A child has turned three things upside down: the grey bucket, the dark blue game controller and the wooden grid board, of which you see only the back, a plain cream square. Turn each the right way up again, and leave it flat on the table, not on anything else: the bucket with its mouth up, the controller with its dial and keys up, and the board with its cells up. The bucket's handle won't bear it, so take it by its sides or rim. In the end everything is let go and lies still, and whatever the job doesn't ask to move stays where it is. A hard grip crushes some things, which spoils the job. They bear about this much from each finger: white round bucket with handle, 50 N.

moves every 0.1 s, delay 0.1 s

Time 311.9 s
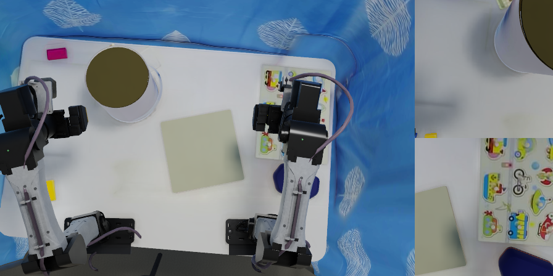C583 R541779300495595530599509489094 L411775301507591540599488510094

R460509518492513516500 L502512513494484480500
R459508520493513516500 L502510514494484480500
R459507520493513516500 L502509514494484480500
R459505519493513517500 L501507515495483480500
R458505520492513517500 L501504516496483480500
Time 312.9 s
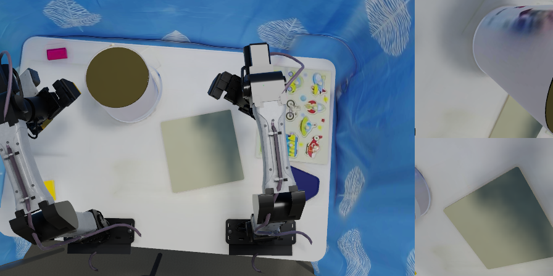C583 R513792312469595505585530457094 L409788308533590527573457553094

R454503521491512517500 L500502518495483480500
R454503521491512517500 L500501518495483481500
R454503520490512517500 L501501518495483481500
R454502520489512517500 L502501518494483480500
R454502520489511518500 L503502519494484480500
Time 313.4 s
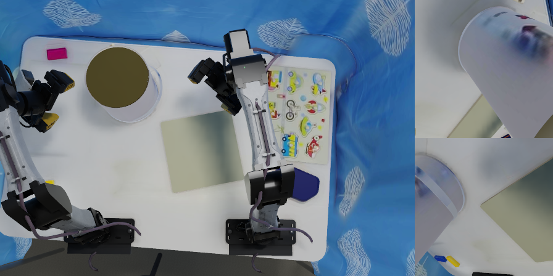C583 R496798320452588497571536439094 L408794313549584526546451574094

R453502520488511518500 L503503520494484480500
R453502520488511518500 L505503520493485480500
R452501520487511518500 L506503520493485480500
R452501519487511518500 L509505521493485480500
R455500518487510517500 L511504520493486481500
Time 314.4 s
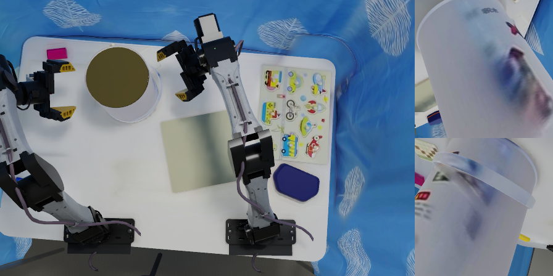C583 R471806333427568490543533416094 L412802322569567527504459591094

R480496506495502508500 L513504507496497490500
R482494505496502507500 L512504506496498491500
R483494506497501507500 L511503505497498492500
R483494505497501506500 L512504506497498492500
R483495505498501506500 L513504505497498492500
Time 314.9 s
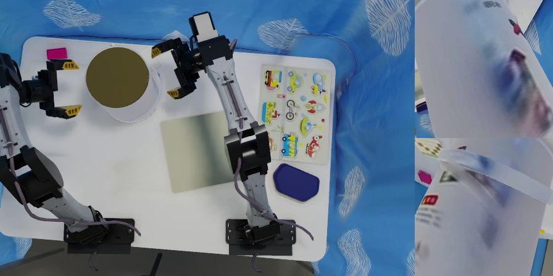C583 R467807334423563489537529412094 L415804324573563526499464593094

R483495505498501506500 L512504505497498492500
R485495504498500506500 L511504504497499493500
R487496502498500505500 L508502504498499494500
R489495503500499504500 L507501504499499495500
R490494501500499504500 L506500503500499496500
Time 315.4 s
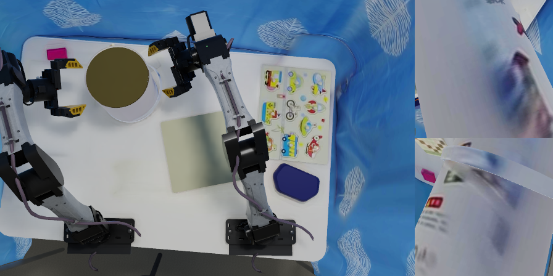C583 R465807336421561489535528411094 L417805324575561525496467594094

R491494501501499503500 L506500503500500496500
R491495501500498503500 L506499502500500496500
R491495501501498503500 L506499502500500496500
R491495501501498503500 L506499503500500496500
R492495500501498503500 L506499502500500496500
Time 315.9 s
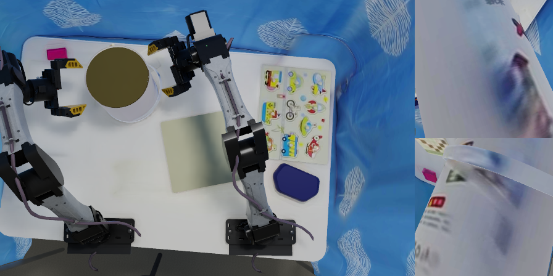C583 R464807336421561489534528410094 L417806325575561525496467594094

R492495500501498503500 L506499503501500496500
R492495500501498503500 L506499503500500496500
R491495500501498503500 L506499502500500496500
R491495500501498503500 L506499502500500496500
R493495500501499503500 L506499502500500496500
R494496501 L506499502500500496500
R495496501 L506499502500500496500
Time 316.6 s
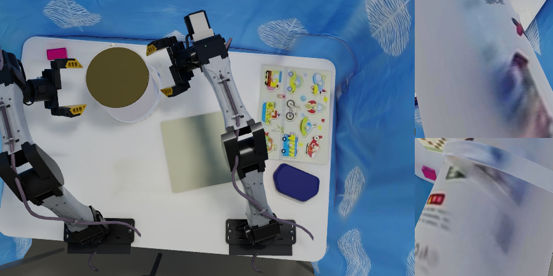C583 R463807336421560488535529411094 L417806325575561525495467594094

R495497500 L506499502500500496500
R495497500 L505500502500500497500
R496497499 L503500501
R496497499
R496497499
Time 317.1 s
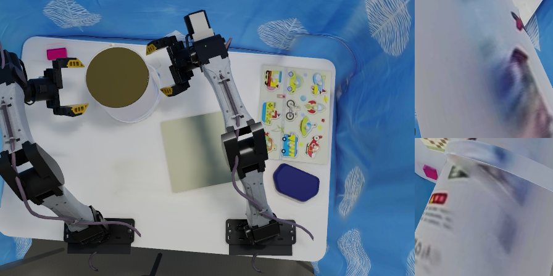C583 R463807336421560489535529411094 L418805325577559525495467594094

R496497499
R496497499
R496497499
R496498499
R496498499
R490500498499499503500 L506503502500501498500
R484503497499498504500 L512506503500501497500
R482505495498498504500 L515506503500502496500
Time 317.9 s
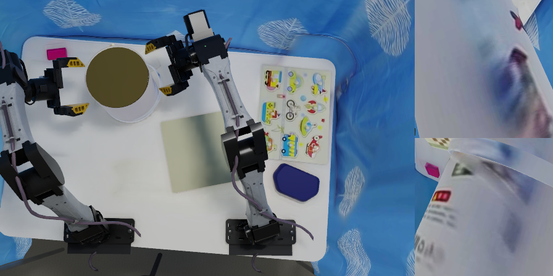C583 R462806337419558489534531411094 L419806326577558525495466594094

R484509493496498503500 L513504501499501496500
R489510494495499502500 L509502501
R492509496496499502500 L506501501
R492508496496500501500 L506499501
R492507496497500501500 L506498501
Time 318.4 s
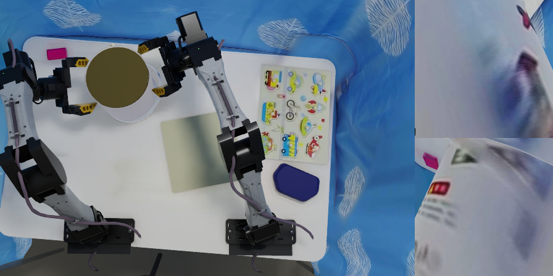C583 R457806336418555488535532412094 L424808326580555524495467594094

R491506493497500500500 L508496499
R489504490 L511494497
R483504485498495503500 L514495497501502496500
R477502481498491508500 L517494498502504491500
R471496477498488511495 L523490498502505488495
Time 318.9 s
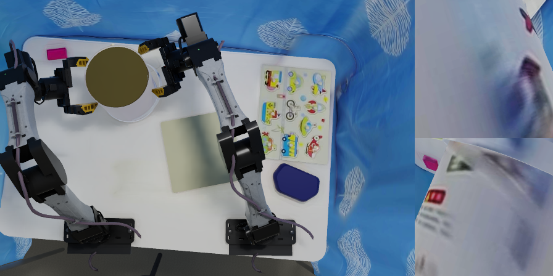C583 R457808336417554488533531411094 L424809327580555525493468595094

R464491472497487512495 L528485499503505486495
R464477472497487513500 L528472500504505486495
R464464473497488513500 L529459500505505486509
R464453475498488513500 L528449502505504487500
R463444478500489514500 L527442506507504488500
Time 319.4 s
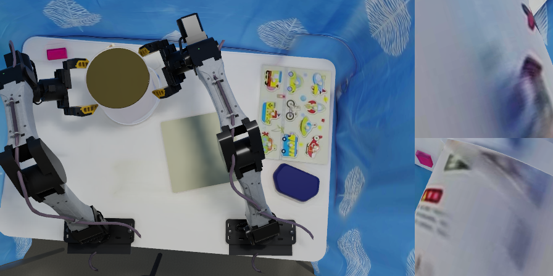C583 R457806334417553485535529411090 L424807325582553523492471595094

R463451478501489515500 L527451506508503488500
R463462478501489515500 L527462505508503489500
R463471475499489514500 L527470503506503489500
R464472475499489514500 L527470503506503489500
R464472475499489514500 L527470503506503489500
R464472475499489514500 L527470503506503489500
R464472475498489514500 L527470503506503489500
R464472475499489514500 L527470503506503489500
R464463474504486518500 L526461501513503488500
R465454474509484522500 L525452499520503486500
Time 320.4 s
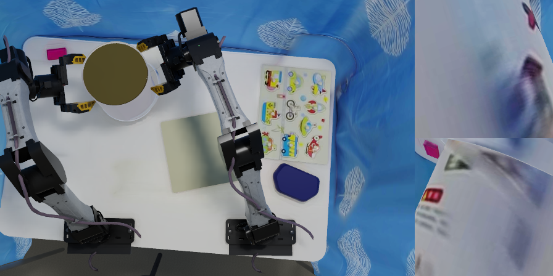C583 R457800335417553486535531412090 L424801326582552523492469595094

R465448471515481526500 L523446494527503485500
R465445465517479528500 L522442489531504485500
R467445459518478528500 L521445486533505486500
R470446460513481523500 L522453490527506488500
R471446457514480523500 L519457490527506489500
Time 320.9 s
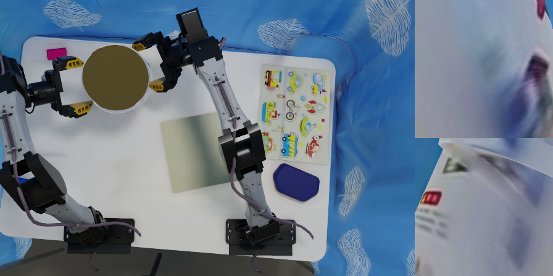C583 R455797336411544487537552423090 L423794324584542534490450586094

R470451455516478524500 L516463489530506491500
R469454452519476526500 L513465486534505492500
R470455451520475526500 L511467487536505494500
R470456450521475525500 L509468488536504496500
R470457451522475524500 L508469490537504497500
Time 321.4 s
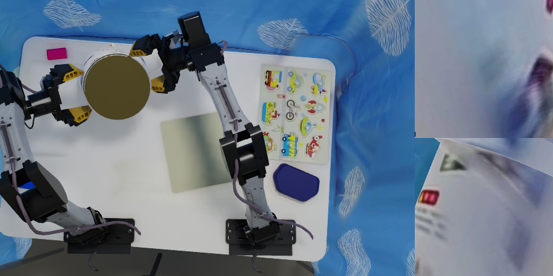C583 R453795333407533485535574442090 L423793319586530541493428569094

R471460452523476523500 L508469490537504498500
R472461454524476522500 L508470491537504500500
R472463454525476521500 L507470492538504501500
R473464456526476521500 L507470493538504502500
R472467457527477521500 L506471494538504503500
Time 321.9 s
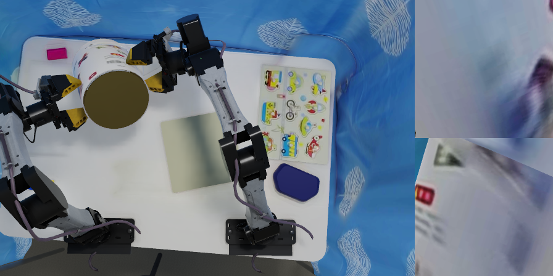C583 R452792330405523479529590469090 L422792315586522545500410544094

R472470460528478521500 L507473494538504505500
R472474461527478520500 L506475496538503506500
R473477461526478519500 L506478496537503506500
R472479463527479520500 L506479496536503507500
R470482468530480521500 L505481498537503508500
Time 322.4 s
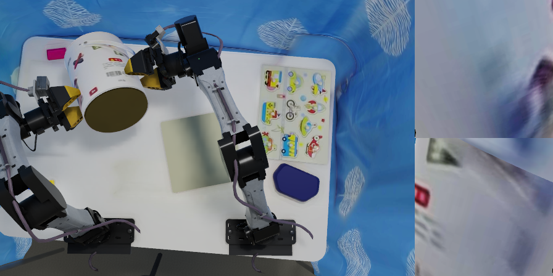C583 R450789326405518474519598501090 L421791312586516548512401512093

R471487469528480520500 L505486499536502508500
R471492469526480519500 L505490500534502509500
R470494471526481519500 L504492501534501509500
R470494472527482519500 L504492502533501509500
R470493472527482519500 L504491502533502509500
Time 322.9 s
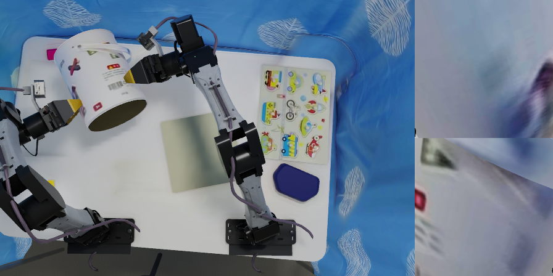C583 R449791325406515469505594533090 L419794311586514550527406480093

R469494472527483519500 L504491502533502509500
R468496473529483520500 L503493504534502510500
R468499473528484519500 L502495505534501511500
R467500473527484518500 L502495505533501511500
R467501473526484518500 L502496505532501511500
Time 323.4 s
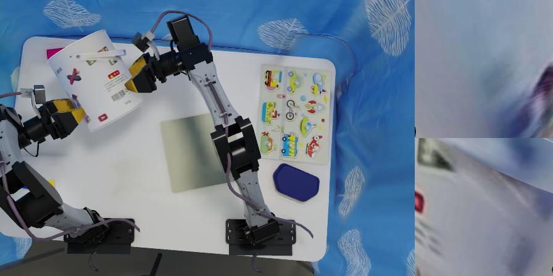C583 R447795325407514466489578562090 L417797311585513551541422453093

R466501474526484517500 L502497505531501511500
R465503474526485517500 L502499505530501511500
R464503474527485518500 L501499506529501511500
R464502474527485518500 L501499506529501511500
R464502473526485517500 L502500505528502511500
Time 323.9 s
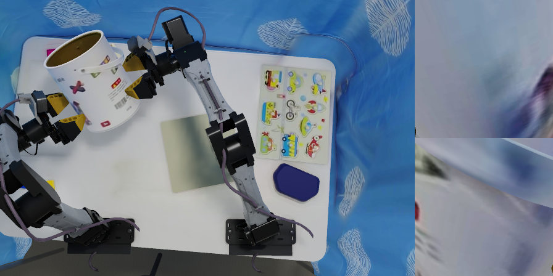C583 R444800326407514465478555580090 L414801312583513554552446434093

R462501473527485517500 L501501505527502512500
R461501473527486516500 L500503506527502513500
R459500473527486516500 L499503506526502514500
R458499471525486515500 L498503506524502514500
R457502470523486514500 L497505506523502515500
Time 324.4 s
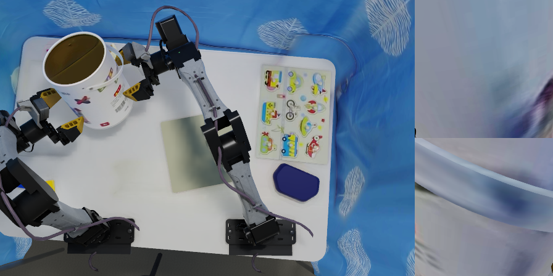C583 R440805329407516466469520593090 L410805314580513559560479423093

R456506469522486513500 L497505506523502515500
R456510466520486511500 L497506505522502515500
R457514465520486510500 L498506505521502516500
R457515464519487508500 L500505505520501517500
R457516463520488506500 L502504503517501517500
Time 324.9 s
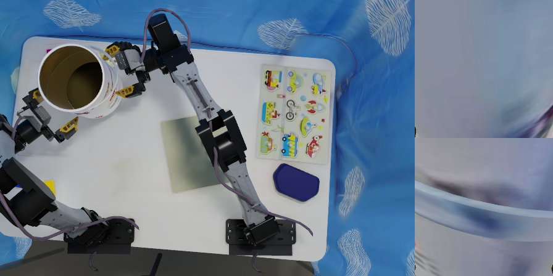C583 R432808331407517469466480592090 L403811316575514565562520424093

R462522463512488504500 L508506500508501509500
R467527464506489503500 L511504500505503504500
R470527464502489502500 L515503499503504500500
R471526464499489501500 L516503500504505499500
R472525464497490500500 L516505500504505498500
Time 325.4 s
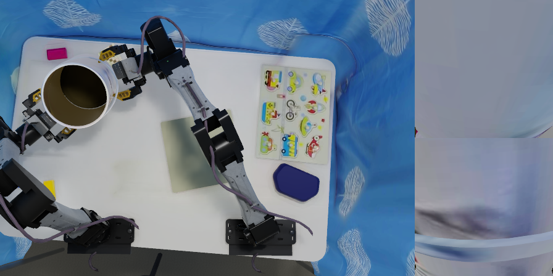C583 R430813331406519470465467588090 L400817316571519568562530427093

R472528463497490500500 L517507499502505497500
R472530463495490499500 L517509498500505496500
R473532462494490498500 L518511498499505497500
R473535462493490497500 L517513498498504498500
R473537462493490497500 L517516497497504498500
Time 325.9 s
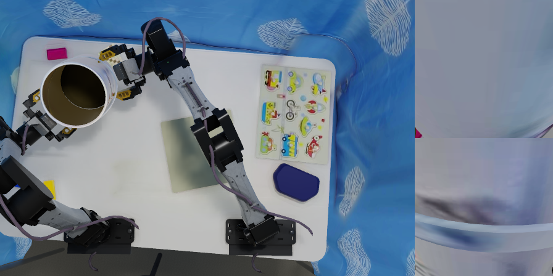C583 R430813331406517470466462586090 L400818317572514568561535429093

R473539462493490497500 L518517497495504497500
R473538462492490497500 L518516497494504498500
R473537462492491496500 L518513497494504499500
R473535463492491496500 L517511497494504499500
R473535463492491495500 L517511497494504499500
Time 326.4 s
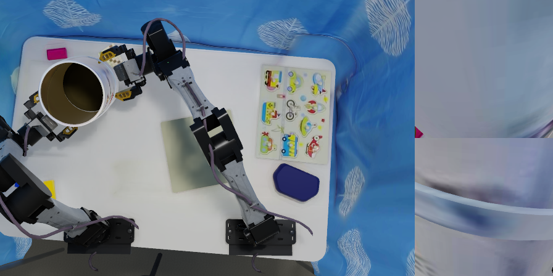C583 R430814331406516469465461585090 L400819317572513568561535429093

R473535463492491495500 L517511497495504499500
R472533464494492496500 L517510498496504500500
R472527465496492497500 L516506499498504500500
R472524464495491497500 L516505499497504500500
R472524464495492497500 L516505499497504501500
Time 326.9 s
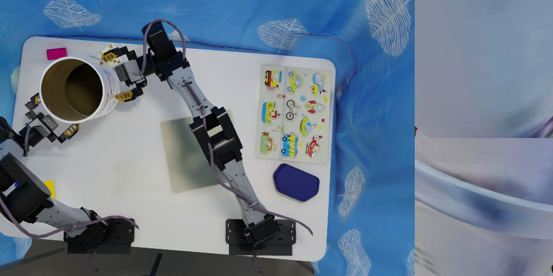C583 R430817331406516469465464587090 L401821316572514568562532428093

R472524464496492497500 L516505499497504501500
R472511464492491495500 L516496500494504499500
R472498464489492492500 L516486500490505497500
R470495466487491492500 L514484502488505496500
R467491469489491494500 L510480507493505498500
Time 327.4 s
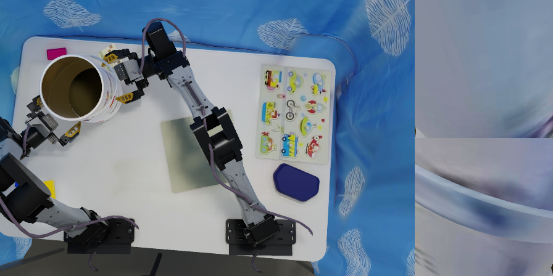C583 R431818329408521467463481591090 L402822314573519566564514425093

R467494471493490497500 L509483510499505500500
R468498470495490499500 L510487509500505499500
R469503469497490501500 L511491508502506500500
R470505468498490502500 L512494508504506500500
R470505468498490502500 L512496508507506501500
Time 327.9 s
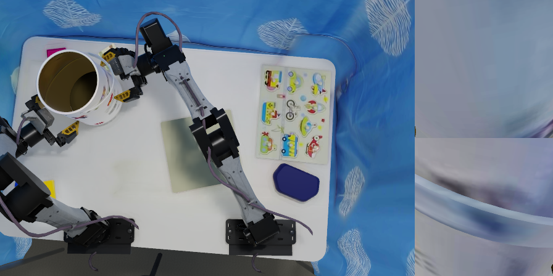C583 R430818330409523466462489592090 L401821315573523564565505424093

R470502468499490503500 L513493508508505502500
R470501468499490503500 L513492507507505501500
R471501466498490503500 L514492505504505499500
R471500465497489503500 L514491504503505499500
R471500465497489503500 L514491505504505499500
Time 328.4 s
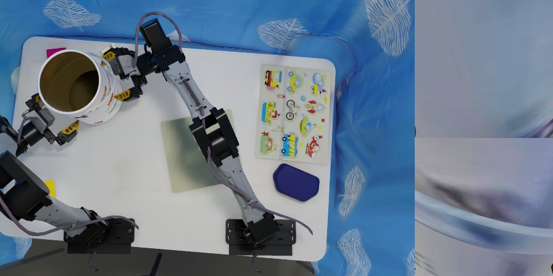C583 R430819331409524466463488592090 L401822316573522564564509424093

R471499465497489503500 L514491505504505499500
R471499465498490504500 L514491505504505499500
R471499465498490504500 L514491505504505499500
R471499465497490503500 L514491505504505499500
R471494464497489502500 L514491504504505499500
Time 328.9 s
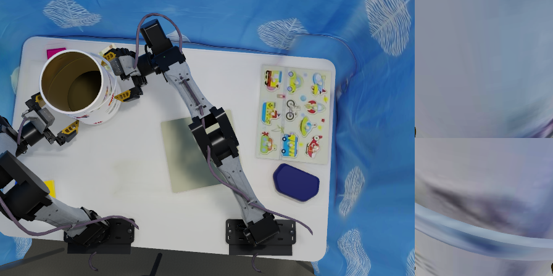C583 R430820331409523466463487592090 L401822316573522564564509424093

R471494465497489502500 L514491504503505499500
R471493466498489503500 L514491505504505499500
R470494465499489504500 L513491505504505500500
R470494465499489505500 L513491505504505500500
R470495465499489505500 L513491505504505500500
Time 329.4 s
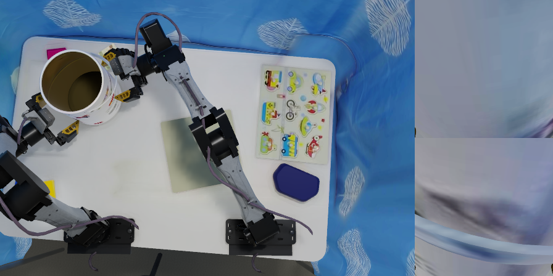C583 R430820331409525466463490592090 L401822315573522564564508424093

R471500465499489504500 L513493505504505500506
R471504465498489504500 L514494505504505499500
R479510476499493501504 L508499504503504502514
R487517487499497498500 L503504503501503505500
R487518486499498497500 L503504503501503505500
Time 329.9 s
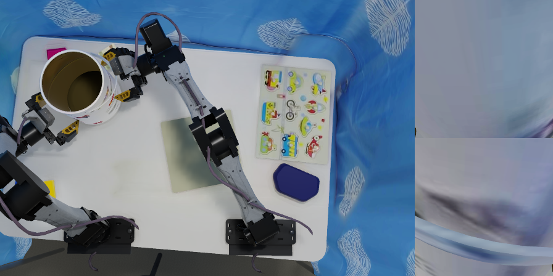C583 R430820331409525466463488592092 L401822316573522564564509424093

R495519495499500496500 L497505502500501507500
R504517505500503495500 L491507500499500508500
R509513508501503493500 L486505496498500509500
R514509510501503492500 L480502494497500511500
R519505511500504493500 L483502486495498510500
